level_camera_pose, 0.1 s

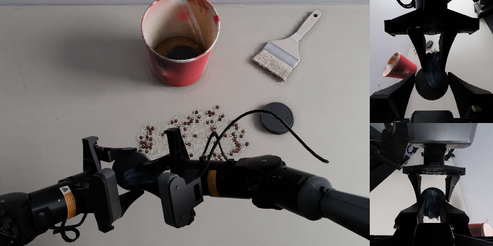R -75 678 193, -87 46 16, -14 -56 82, 26. L -99 695 204, 72 52 46, 12 56 -82, 73. Camera 850, -1 92 40, 100 1 0
R481669298413546516486444582026 L475674301572552546512556418073

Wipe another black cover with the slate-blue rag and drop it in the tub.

R473670299414547518487444582000 L475674301571552547512556418033
